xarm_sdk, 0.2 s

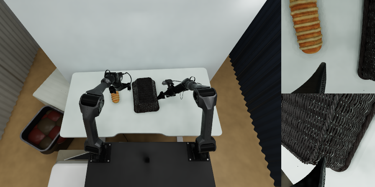R 394 -123 89, -2 59 -81, 43 -72 -54, 99. L 409 179 163, 15 -16 -98, 8 -98 18, 99. Camera -145 36 1144, 47 1 -88, -1 -100 -1
right.set_servo_cartesian([393.8, -122.9, 89.4, -146.5, -13.7, 22.0])
right.set_gripper_position(844)
left.set_servo_cartesian([409.3, 179.1, 163.4, 169.7, -7.6, 6.3])
left.set_gripper_position(846)

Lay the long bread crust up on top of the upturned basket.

right.set_servo_cartesian([392.9, -124.1, 91.4, -146.0, -13.8, 22.6])
right.set_gripper_position(850)
left.set_servo_cartesian([430.7, 219.3, 149.9, 175.7, -11.4, 9.2])
left.set_gripper_position(847)
